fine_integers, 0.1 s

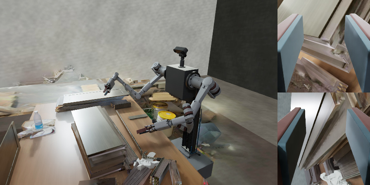R 718 -345 324, 67 64 -38, -31 -22 -93, 30. L 765 455 331, 73 -56 -39, -67 -46 -59, 31. Base. Head 0 35. Camera 1244 1307 949, -45 -82 -34, -88 48 0
71782,-34497,32389,-18067,8337,-4947,3036,76482,45521,33070,-20319,16277,-17183,3054,0,0,0,0,6092

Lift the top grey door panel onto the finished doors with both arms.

76316,-31500,32701,-18158,9071,-5231,2966,81403,43746,33354,-19628,16310,-16153,3000,0,0,0,-1,6081
